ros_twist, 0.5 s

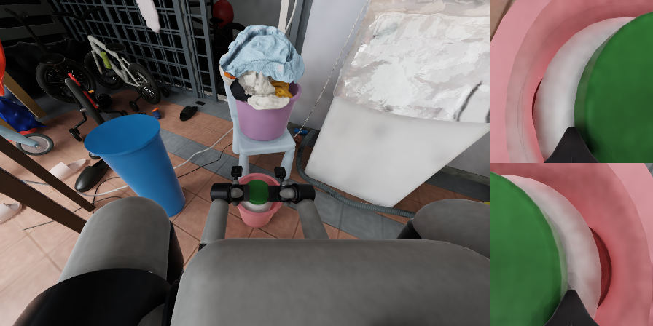R 475 -65 208, 52 23 -82, 13 -97 -19, 0. L 475 69 212, 53 -26 -81, -14 -97 22, 0. Base. Camera 62 59 844, 69 0 -73, 1 -100 0

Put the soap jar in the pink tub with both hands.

right_twist: {linear: {x: 0.000, y: 0.004, z: -0.009}, angular: {x: 0.01, y: -0.01, z: 0.01}}
right_gripper: {position: 0.000}
left_twist: {linear: {x: 0.000, y: -0.002, z: -0.009}, angular: {x: -0.01, y: 0.00, z: 0.00}}
left_gripper: {position: 0.000}
cmd_vel: {linear: {x: 0.000, y: 0.000}, angular: {z: 0.000}}
